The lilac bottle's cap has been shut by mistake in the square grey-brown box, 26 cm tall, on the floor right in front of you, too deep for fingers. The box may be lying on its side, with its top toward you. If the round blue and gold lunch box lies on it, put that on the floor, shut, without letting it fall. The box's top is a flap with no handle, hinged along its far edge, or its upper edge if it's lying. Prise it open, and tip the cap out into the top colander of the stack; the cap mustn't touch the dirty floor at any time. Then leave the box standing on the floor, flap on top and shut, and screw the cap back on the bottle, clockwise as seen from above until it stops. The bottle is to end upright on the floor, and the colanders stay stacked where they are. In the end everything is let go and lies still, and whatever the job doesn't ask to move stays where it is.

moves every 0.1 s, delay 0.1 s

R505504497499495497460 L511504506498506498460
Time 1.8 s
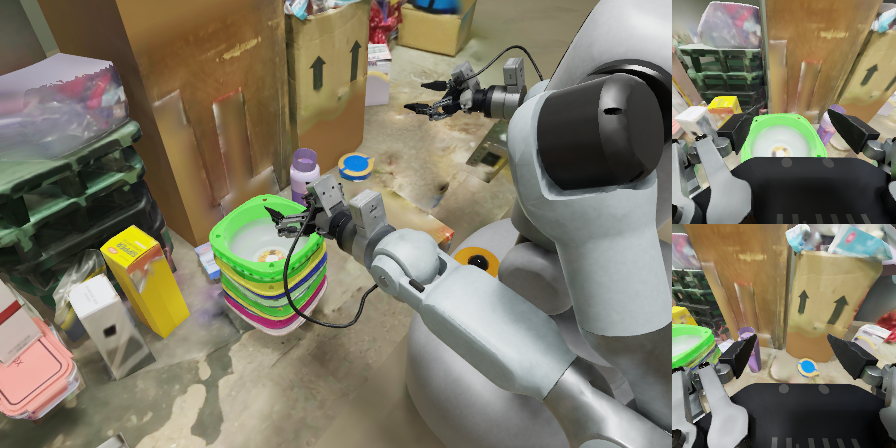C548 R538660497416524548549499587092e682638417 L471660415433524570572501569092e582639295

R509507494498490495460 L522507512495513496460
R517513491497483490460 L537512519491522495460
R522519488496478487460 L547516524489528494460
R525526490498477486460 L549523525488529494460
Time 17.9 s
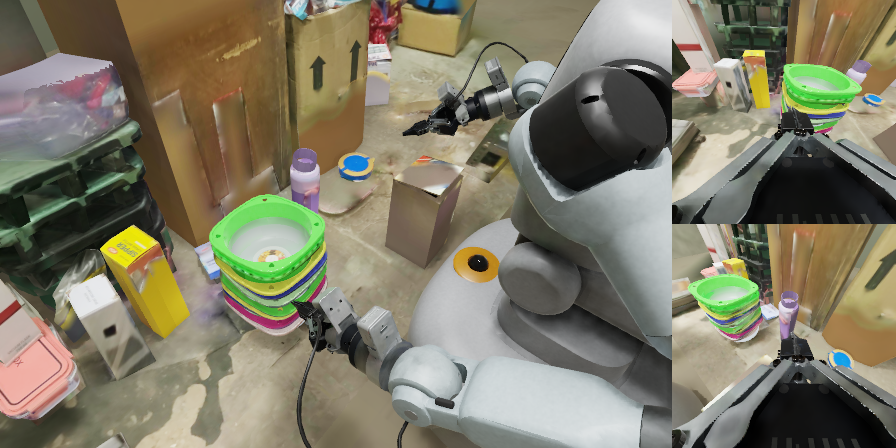C548 R534677482411546502502500600000e684636443 L476685371434537565570500571000e597617283

R494502505500497497500
R496501503
R498502502
R500502500
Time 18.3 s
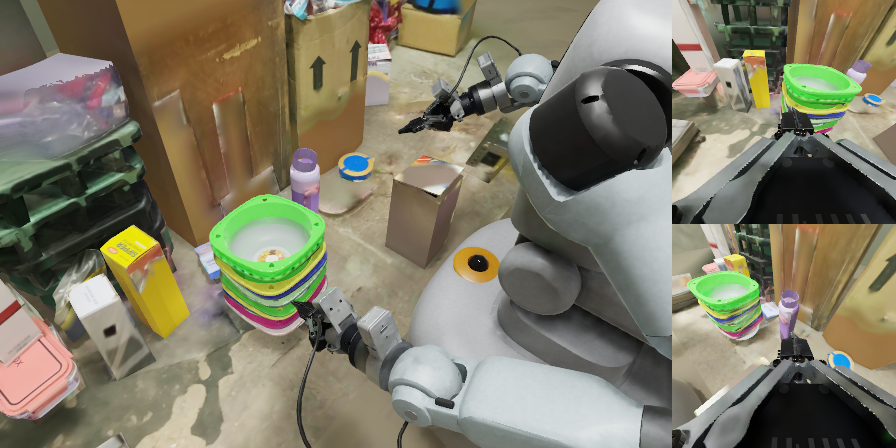C548 R532678484412548500499499600000e682637448 L476685371434537565570500571000e597617283

hold
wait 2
R513504492499501501500
R525506484500503502500
R530508480500504502500
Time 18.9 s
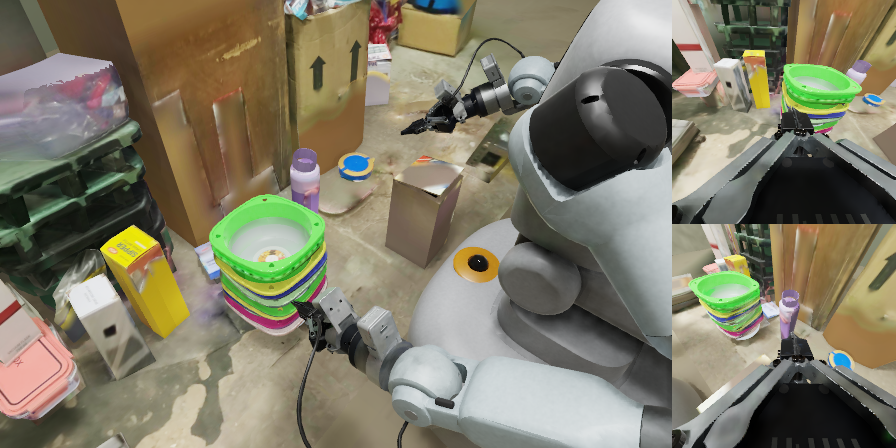C548 R535678482412547501500499600000e684635445 L476685371434537565570500571000e597617283

R529506479500504503500
R530506480500504504500
R530507480499504503500
R530508481499504502500
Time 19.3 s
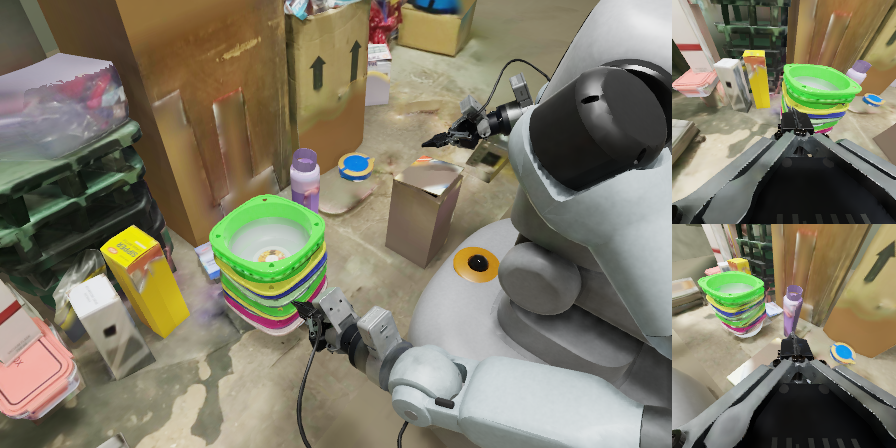C548 R546681474410542505506499600000e693626431 L476685371434537565570500571000e597617283

R530507480500504503500
R530507481500504503500
R531510481500504503500
R532511482500504502500
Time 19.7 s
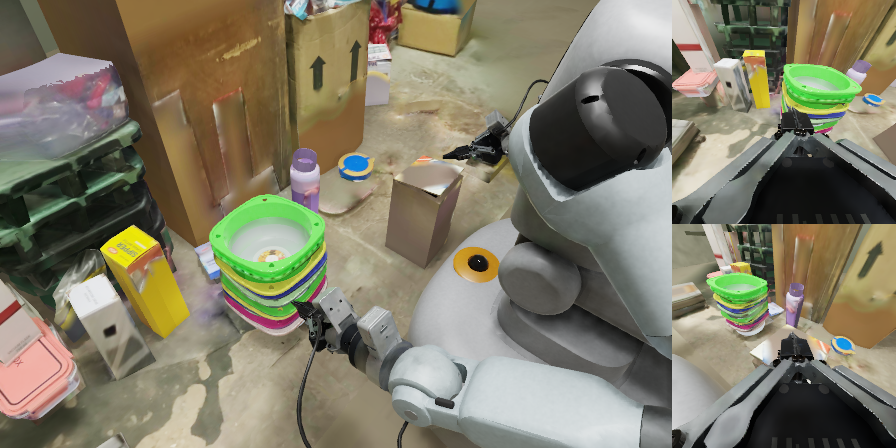C548 R556682468408538509510499599000e699617420 L476685371434537565570500571000e597617283

R530512482499504502500
R523517488499503501500
R517521492500502500500
R513520495500502500500
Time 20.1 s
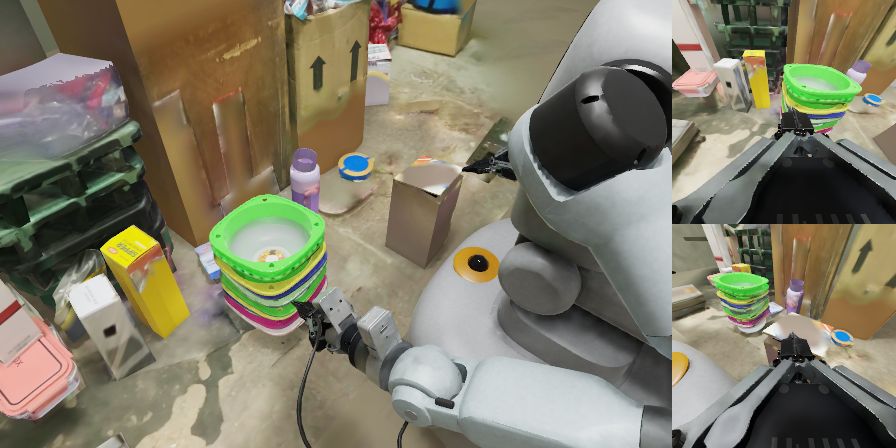C548 R567687461407534514515500599000e701610411 L476685371434537565570500571000e597617283

R509514496
R506513499
R503511500
R502511500
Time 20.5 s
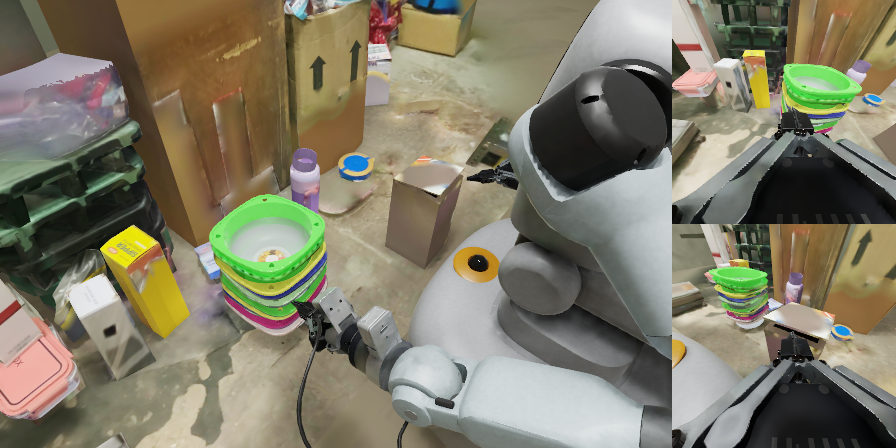C548 R571693460407534515516500599000e701610409 L476685371434537565570500571000e597617283

R501509500
R502509500
R502508500
R502508499
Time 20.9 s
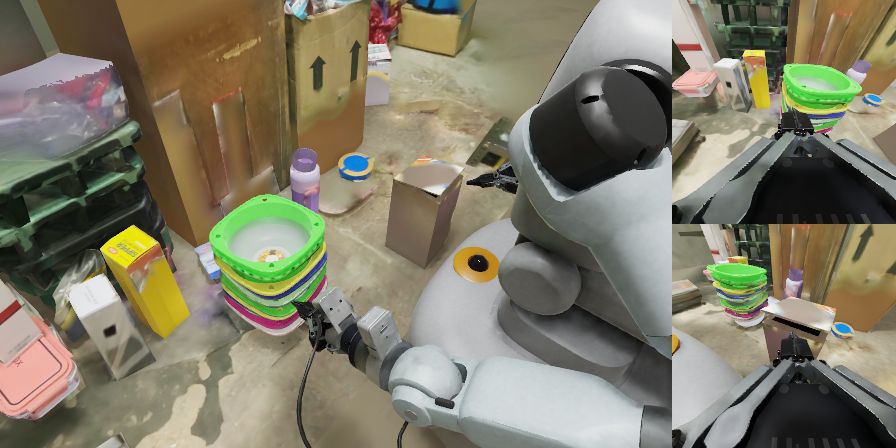C548 R571696460407534515516500599000e700612410 L476685371434537565570500571000e597617283

R501506499
R500504499
hold
hold
